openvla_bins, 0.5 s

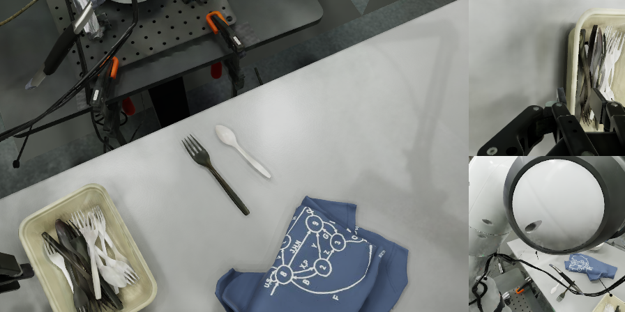R -321 180 707, 42 8 90, 74 -60 -29, 32. Camera 808, 0 -34 -94

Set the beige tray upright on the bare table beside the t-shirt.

139 135 142 127 128 129 94
